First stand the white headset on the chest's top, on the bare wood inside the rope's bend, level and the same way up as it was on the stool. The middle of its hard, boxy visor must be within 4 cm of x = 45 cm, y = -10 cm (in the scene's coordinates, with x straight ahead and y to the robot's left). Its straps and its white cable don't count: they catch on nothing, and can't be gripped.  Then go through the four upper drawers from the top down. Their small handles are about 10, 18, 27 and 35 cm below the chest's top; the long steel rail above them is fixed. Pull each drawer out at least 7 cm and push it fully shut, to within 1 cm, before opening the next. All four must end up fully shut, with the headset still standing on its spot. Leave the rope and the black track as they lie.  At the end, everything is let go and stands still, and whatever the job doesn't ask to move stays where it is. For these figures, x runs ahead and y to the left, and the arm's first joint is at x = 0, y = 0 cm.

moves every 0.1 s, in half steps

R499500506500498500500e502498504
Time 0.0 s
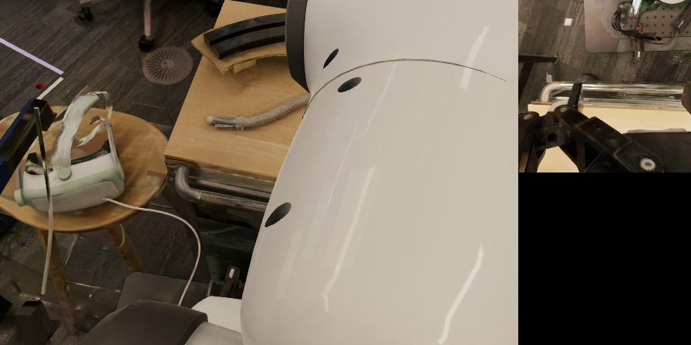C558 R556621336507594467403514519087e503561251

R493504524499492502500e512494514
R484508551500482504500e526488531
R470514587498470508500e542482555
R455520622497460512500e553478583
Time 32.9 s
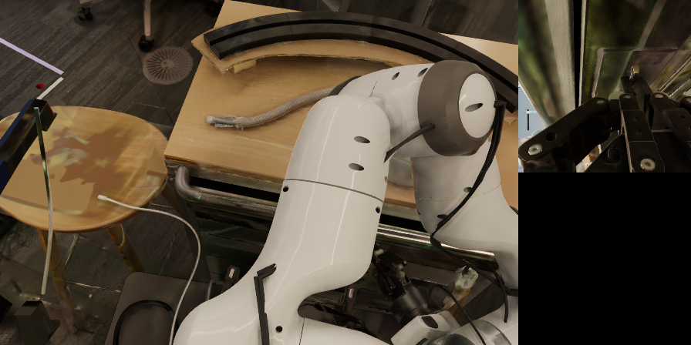C558 R553723350459515590508599487008e544620349

R511500548530506501492
R511500544526506504492
R508500537520506505492
R508500533516506505492
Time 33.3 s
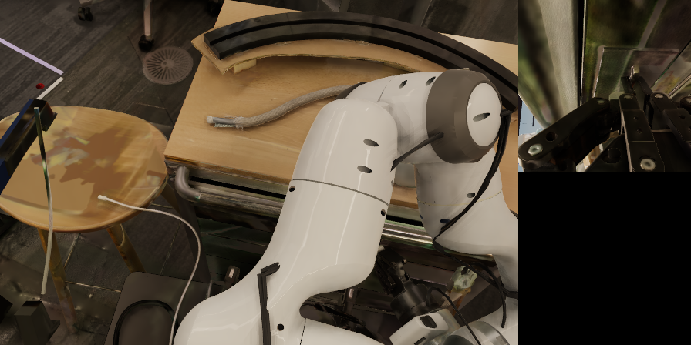C558 R554723352459510591509599494008e546622348

R508500530513506505492
R506500529513506505492
R506500529511506504492
R506500525511506504492
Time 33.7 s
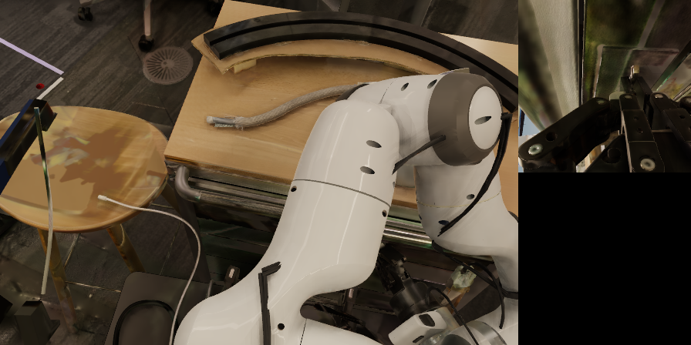C558 R554723355460506591509600497008e546623348

R504500516507504504492
R500500507
hold
hold
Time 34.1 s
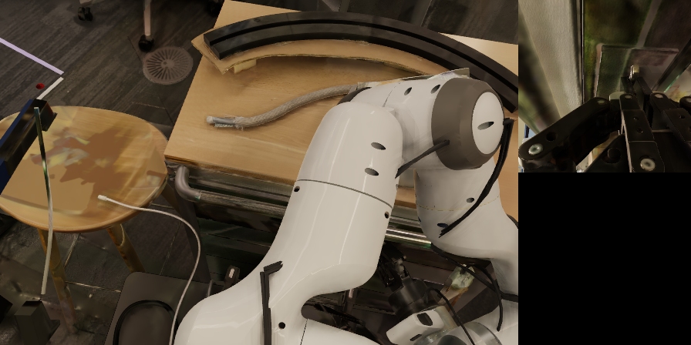C558 R555723356461503592508600500007e547625348

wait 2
R499500497
R498500492
R497500489497500501529
R496500486497500501529
R496500484497500501528
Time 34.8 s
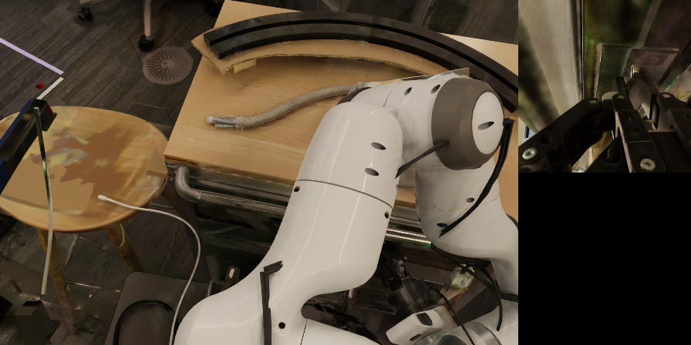C558 R554723356461503592507600500022e547625348

R496500479497500501519
R499498467492500502511
R503496455486500504500
R517494447486496492494
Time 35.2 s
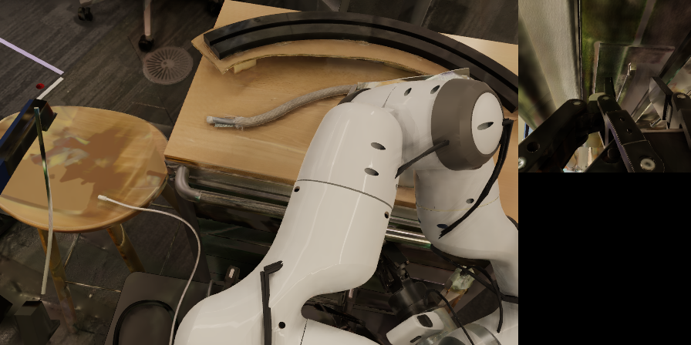C558 R555724355461504592508600499037e548625348

R527492446487492483494
R530490450489488479494
R520492458491486481500
R511498465492482479487
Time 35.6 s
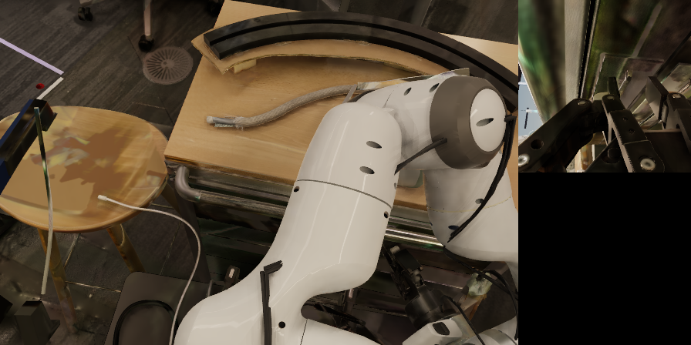C558 R561722351461509592517599497029e548625347

R505502468493478480487
R501506468492478482490
R502506469492478482500
R503506467491478481500
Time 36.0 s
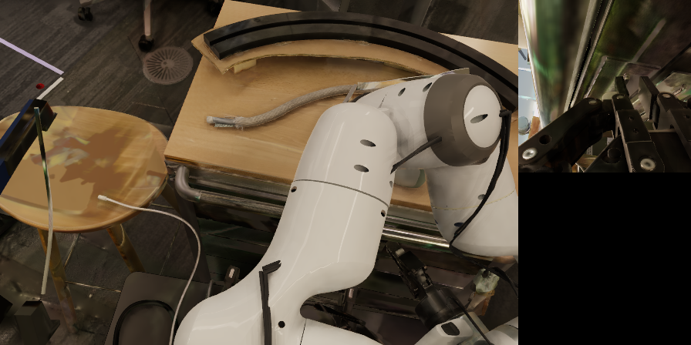C558 R563722350456512589526597499018e548625348

R506506466491478481500
R501506468490482485500
R497506470489486491500
R493506473489490496500
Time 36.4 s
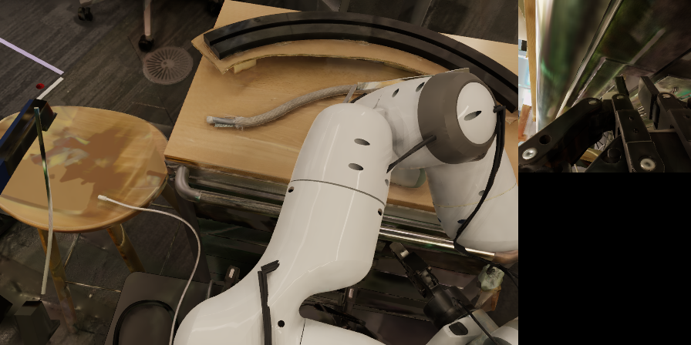C558 R565722349453515587532595501018e547626348

R490506473490490497500
R490504473490492497500
R490504473490492497500
R494504478492494498500
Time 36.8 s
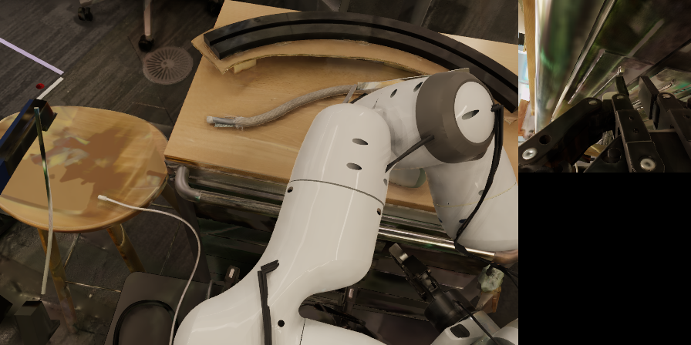C558 R564722347451517585533594500018e547626349

R496502486494496499500
R497500494
hold
hold
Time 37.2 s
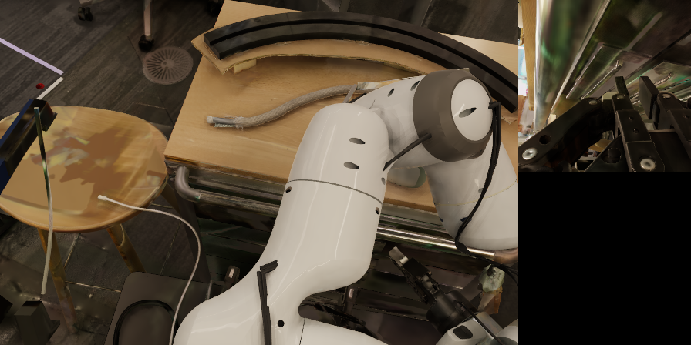C558 R564723345449520584534594498018e546626349

hold
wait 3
R508502502e506502497
R530512501503502499500e522516490
R558524500507502500500e545536478
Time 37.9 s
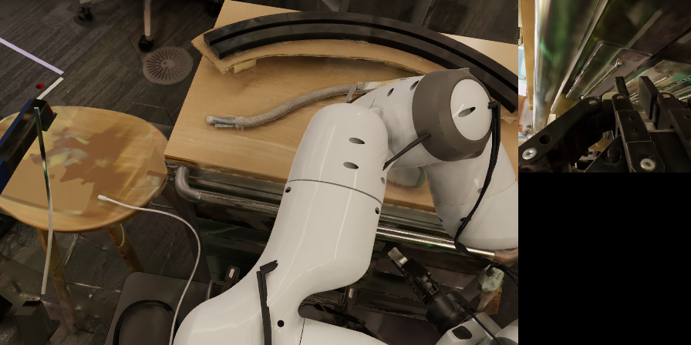C558 R564723345449520584534594498018e547627348

R594542495513502498500e574560462
R623558489516502500500e599586443
R637572481523504504500e619606421
R636578474528504507500e623624403
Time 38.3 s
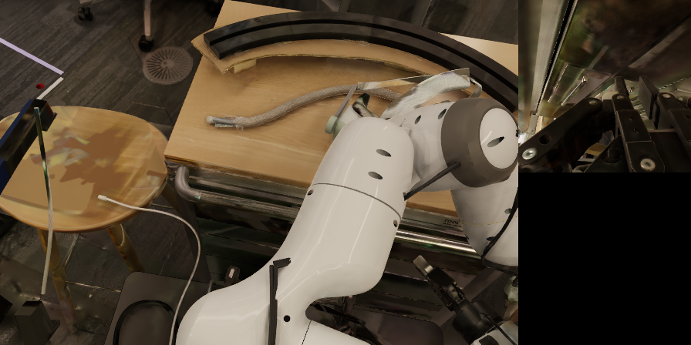C558 R580730343450518585537593502018e557634342

R626578468532504512500e617632388
R609574465536504514500e605634378
R589566464537502515500e587628377
R569556469536502514500e567616384
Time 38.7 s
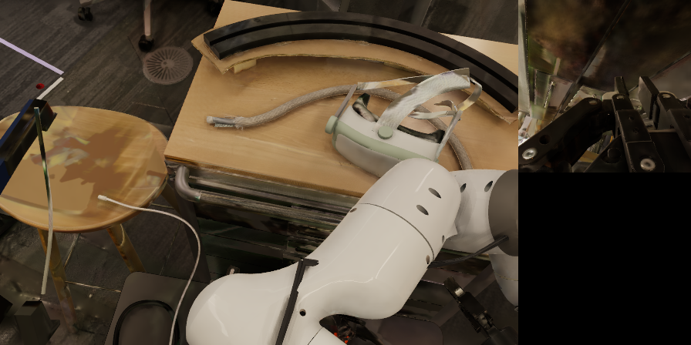C558 R595740336452507588536592513018e571649328

R552542475532502512500e547598400
R536526486526500511500e530574425
R524510498520500509500e518550450
R517500507515500509500
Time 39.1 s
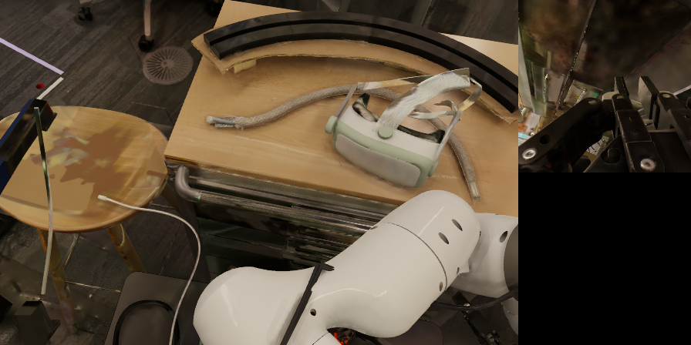C558 R599746332452498588534592520018e576658318

R513492513511500509500
R512490512509502508500
R511490509509504508500
R510490506509504508500
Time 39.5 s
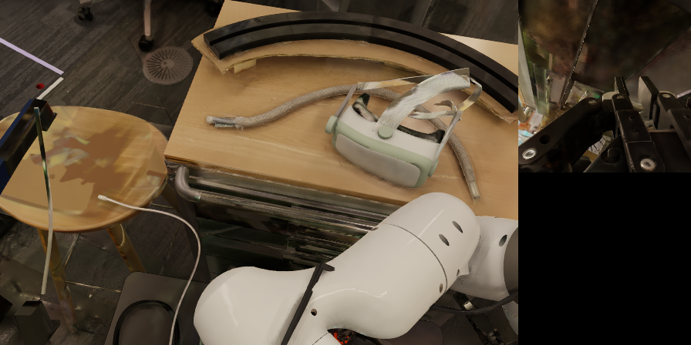C558 R600745334451496587533592522018e576659317

R510494503508504507500
R506498501507502504500
R505500499
hold
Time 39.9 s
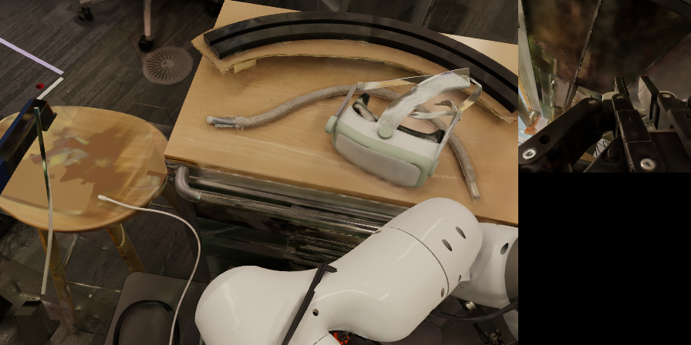C558 R601745334453492588531592525018e577660316

hold
hold
hold
hold
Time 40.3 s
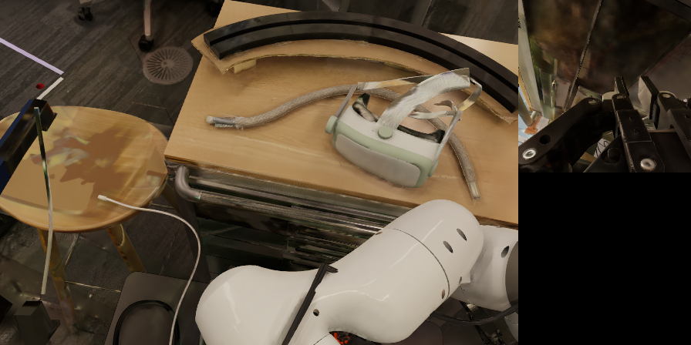C558 R601745334453492588531592526018e577661315

hold
R489506498498502503500e499496502
R467524492498504511500e504502489
R432546485500504523500e513508470
R390568481504506533500e520516447
R357572487509504540500e527520427
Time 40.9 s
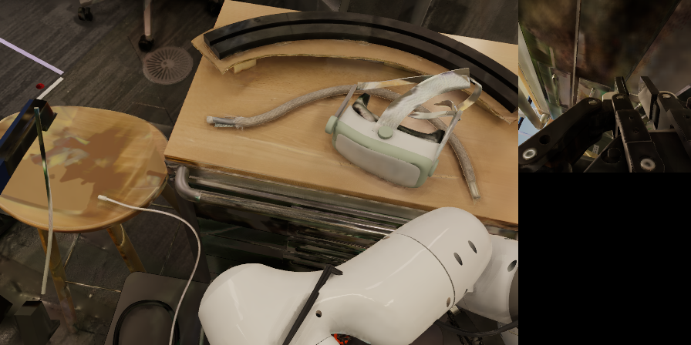C558 R591751333455484588519595526018e578663311

R336558505517502538500e528520414
R334530529527498532500e527518407
R346496553535494523500e525512408
R367468568541490513500e522506411
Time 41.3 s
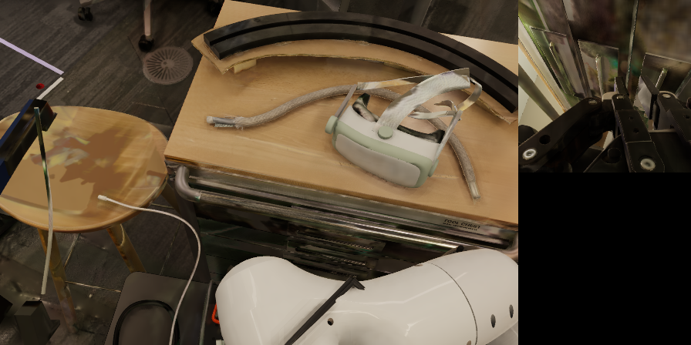C558 R566755339461463584499592540018e582667298

R395450571544488500500e518502418
R425444565541488489500e516498426
R450450549535490484500e512494440
R467466529524494484500e509492457
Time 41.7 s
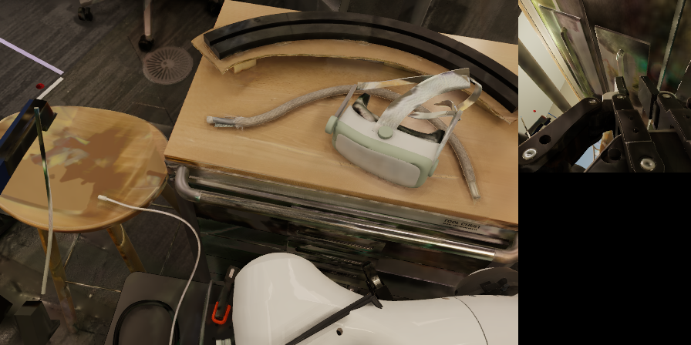C558 R557747350459445573497581559018e584668288

R475484511513496487500e507492476
R476498497504496489500
R473504491502494489500
R472506493499494490500
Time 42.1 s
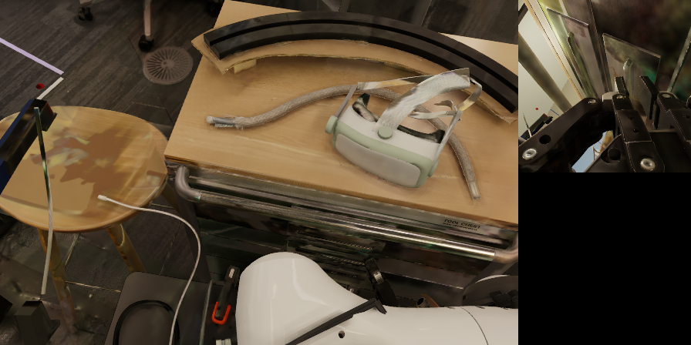C558 R557745351458443571498579562018e584668286

R471506494499494490500
R471506494499494490500
R477502496500494493500
R485498498
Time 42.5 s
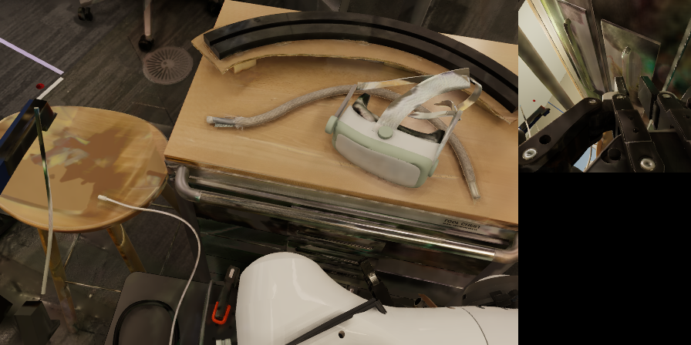C558 R554746351455445570500579562018e584667286

R491496499
R496496500
R498496499
hold
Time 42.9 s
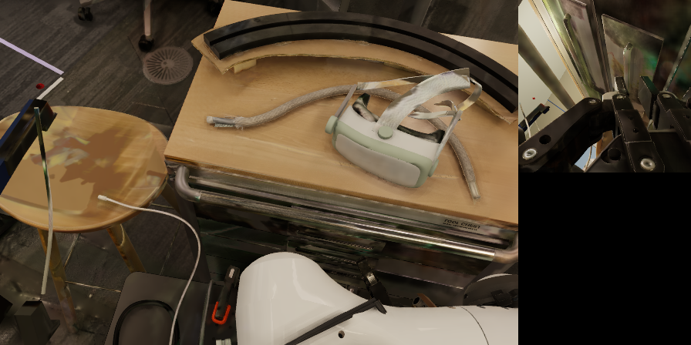C558 R553745351454445570500579562018e584667286

hold
hold
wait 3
R502488513502502504500
R504476528504506505500
